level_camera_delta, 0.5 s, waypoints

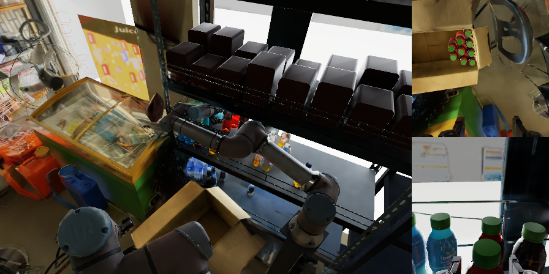R 120 816 1177, 59 36 72, 78 0 -63, 59. L -266 637 272, -23 91 35, -79 3 -61, 57. Camera 1055, 0 67 74, 100 0 0

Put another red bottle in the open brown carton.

R529515530503501502459 L500500500500500500501
